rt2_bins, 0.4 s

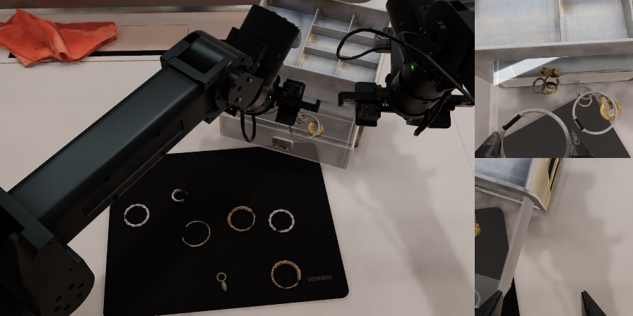R 431 -235 173, 34 -2 -94, -6 -100 0, 51. L 487 -61 162, 59 -23 -77, -36 -93 0, 49. Camera 0 -13 713, 56 -1 -83, -2 -100 -1

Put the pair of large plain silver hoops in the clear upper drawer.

0 105 90 128 128 126 138 108 142 117 108 127 128 128 130
